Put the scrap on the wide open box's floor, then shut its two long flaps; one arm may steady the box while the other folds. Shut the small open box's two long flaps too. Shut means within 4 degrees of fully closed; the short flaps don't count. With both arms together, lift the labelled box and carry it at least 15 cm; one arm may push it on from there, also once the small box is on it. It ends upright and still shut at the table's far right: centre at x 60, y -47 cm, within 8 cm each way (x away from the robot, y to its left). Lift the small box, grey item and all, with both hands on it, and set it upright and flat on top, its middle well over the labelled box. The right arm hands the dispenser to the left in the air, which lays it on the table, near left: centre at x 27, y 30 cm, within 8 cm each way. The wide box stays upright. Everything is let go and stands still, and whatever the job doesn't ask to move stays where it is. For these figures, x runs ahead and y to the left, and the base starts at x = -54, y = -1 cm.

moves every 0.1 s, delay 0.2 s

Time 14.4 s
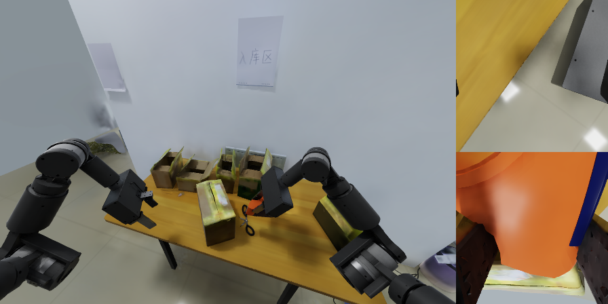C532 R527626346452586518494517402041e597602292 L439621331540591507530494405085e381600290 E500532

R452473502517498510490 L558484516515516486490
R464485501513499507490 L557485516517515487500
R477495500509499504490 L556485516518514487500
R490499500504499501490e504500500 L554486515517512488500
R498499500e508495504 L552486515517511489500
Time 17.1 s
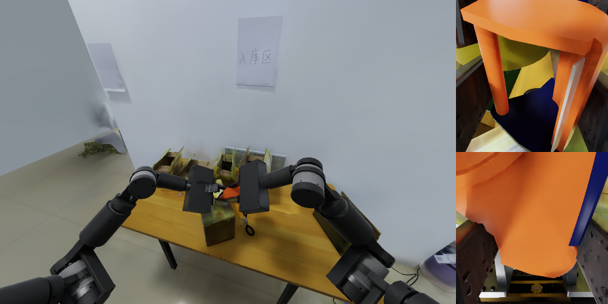C532 R503611346439569538492543410041e591605290 L503617350581553523497543410042e406613287 E500532

L500500500500500500460
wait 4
R500500500500500500531
R500500500500500500531
R500500499500500501521
hold
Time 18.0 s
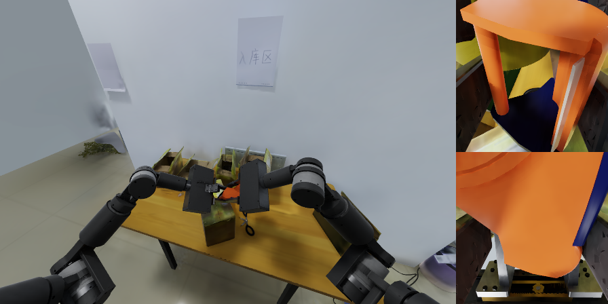C532 R503611347439569539493544410061e591605290 L503617349581554523497543410042e406613287 E500532

hold
hold
R504495497
R508490495
R517481490 L497497499
R524473485 L493495498
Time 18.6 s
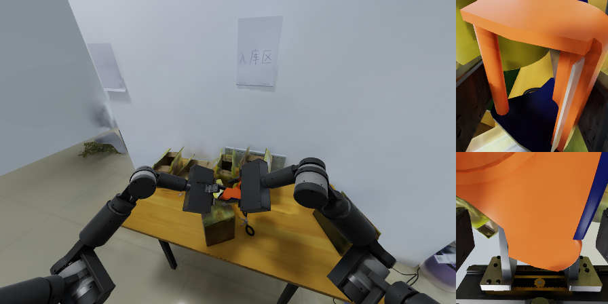C532 R505609346438568539492544411071e592605290 L503617349581554523497543410042e405613287 E500532

R538481488496506500500 L480488495498499499490
R549491492493511500500 L468481492496499498490e474497500
R555502498491515500500 L454481491493497497490e466498496
R559511503490518501500 L444480491491494495490
R561514504490519501500 L440488491490493494490
